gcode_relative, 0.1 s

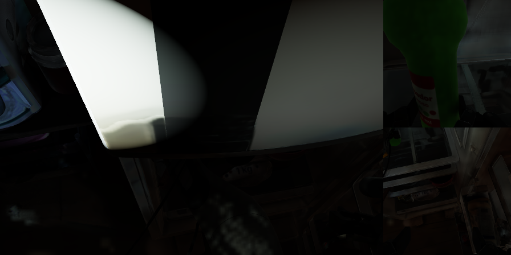R 243 -309 256, 48 0 -88, 0 -100 0, 89. L 660 -38 69, 87 14 -47, 15 -99 -2, 61. Camera 35 -14 1091, 39 2 -92, 6 -100 0

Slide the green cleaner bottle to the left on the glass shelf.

T2 G91 G1 X0.0 Y0.0 Z0.0 A0.1 B-0.1 C-0.1 S89.2
